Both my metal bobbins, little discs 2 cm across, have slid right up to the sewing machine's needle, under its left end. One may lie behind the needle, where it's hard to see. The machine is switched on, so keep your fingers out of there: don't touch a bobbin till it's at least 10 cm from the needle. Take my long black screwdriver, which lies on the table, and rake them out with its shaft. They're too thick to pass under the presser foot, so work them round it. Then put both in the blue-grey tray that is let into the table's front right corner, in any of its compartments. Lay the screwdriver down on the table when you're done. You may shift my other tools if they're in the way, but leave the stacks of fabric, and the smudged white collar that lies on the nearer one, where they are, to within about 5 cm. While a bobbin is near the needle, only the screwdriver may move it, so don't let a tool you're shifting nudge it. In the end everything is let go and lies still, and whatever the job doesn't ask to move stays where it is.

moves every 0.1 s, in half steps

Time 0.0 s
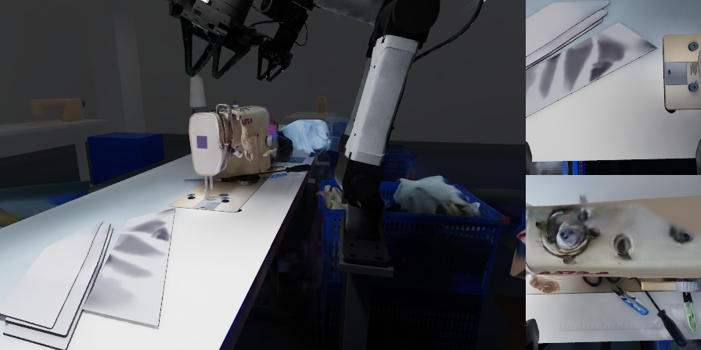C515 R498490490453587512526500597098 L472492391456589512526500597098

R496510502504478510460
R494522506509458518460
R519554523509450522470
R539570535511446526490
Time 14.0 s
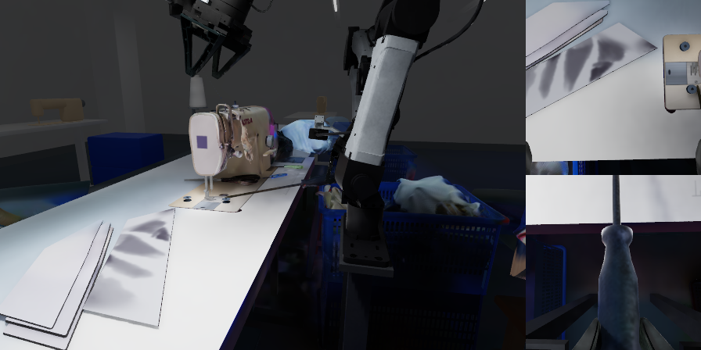C515 R535549427450587507523506597023 L472492391456589512526500597098

R491508538518502507490
R492506540518500507490
R492506540520500507490
R492506542520500507490
R492506542520500507490
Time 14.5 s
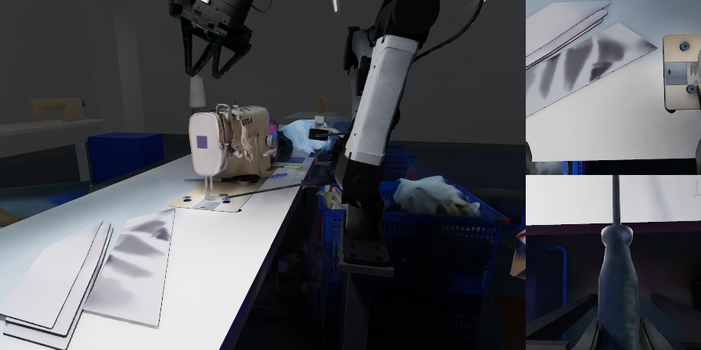C515 R535550427450586507524506597023 L472492391456589512526500597098

R491506538518500507490
R493502532516500505490
R495500520510500504490
R496498510506500502490
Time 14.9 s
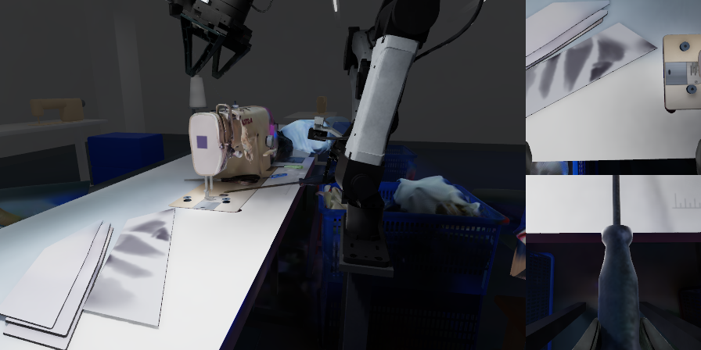C515 R534550431448584513524500597023 L472492391456589512526500597098

R498500504
hold
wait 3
R502506496
R502510490496500500490
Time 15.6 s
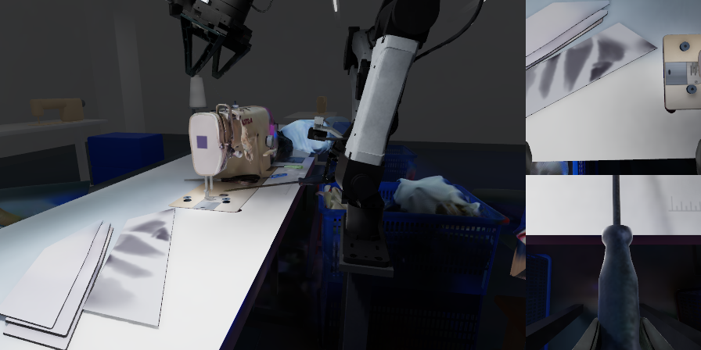C515 R534550432447584514524498597023 L472492391456589512526500597098

R501520486
R501526478492498500490
R501526478492498500490
R501522480492498500490
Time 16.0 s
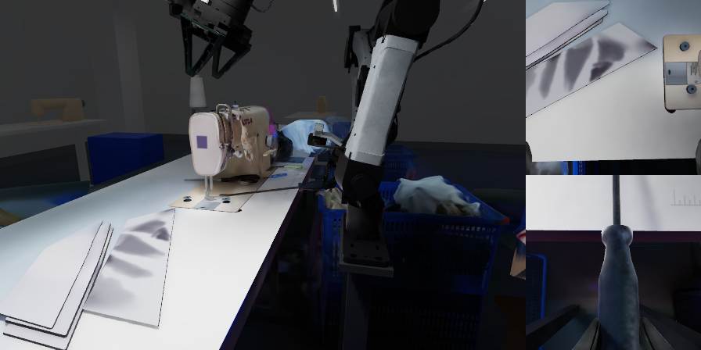C515 R534554432447584515524497597023 L472492391456589512526500597098

R499512476492498500490
R499508472494498498490
R499506466494492496490
R498502460494486494490
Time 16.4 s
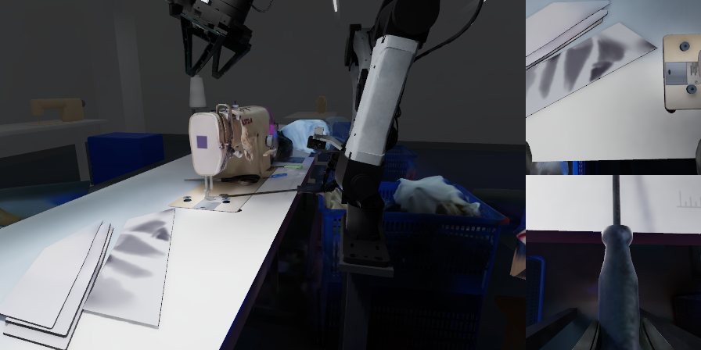C515 R533555431446583516522495598023 L472492391456589512526500597098

R500500458492476492490
R503500462492468490490
R503500466492464490490
R505500472492464490490
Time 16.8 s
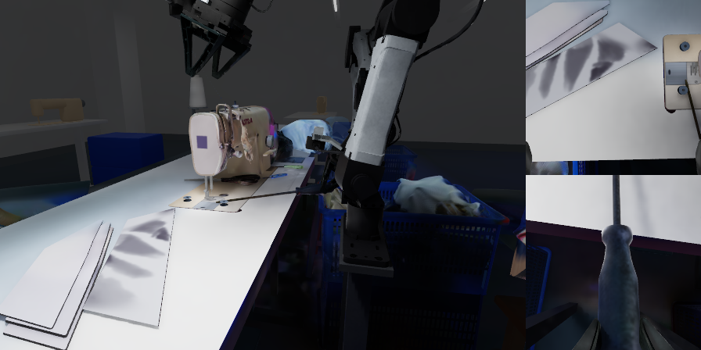C515 R532555428445583509509495599023 L472492391456589512526500597098

R507502476494464490490
R507504476494462488490
R507504474494462488490
R509506474493462486490
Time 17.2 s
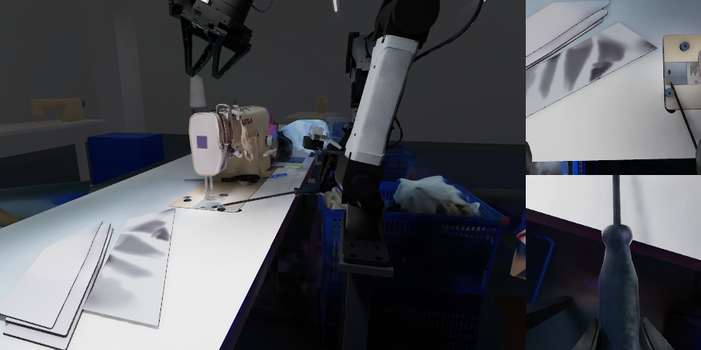C515 R531555429445584503494493600023 L472492391456589512526500597098

R513506469491460486490
R515508469491460486490
R515506471489466486490
R515506473489472486490
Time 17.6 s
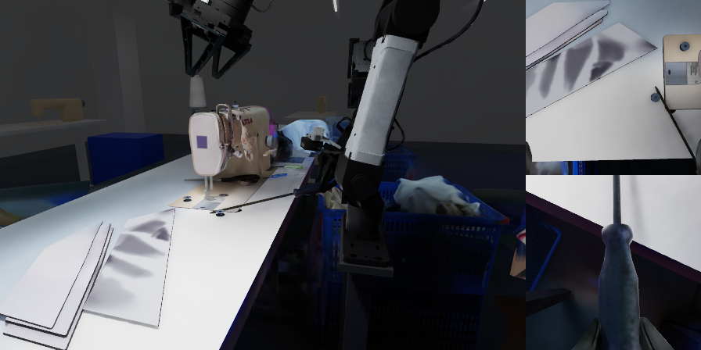C515 R531555429447585496480492598023 L472492391456589512526500597098

R511498480490484488490
R509492486492492492490
R502476488490498496490
R494462488490502500490
